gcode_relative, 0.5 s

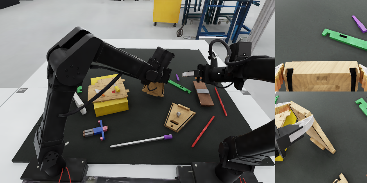R 329 -218 198, 61 62 -50, 44 -78 -44, 90. L 419 -83 157, 86 -18 -49, -27 -96 -12, 72. Camera -208 -4 563, 76 3 -65, 4 -100 0

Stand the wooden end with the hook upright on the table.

T2 G91 G1 X0.7 Y-1.1 Z-17.0 A-0.1 B-0.1 C0.3 S31.0
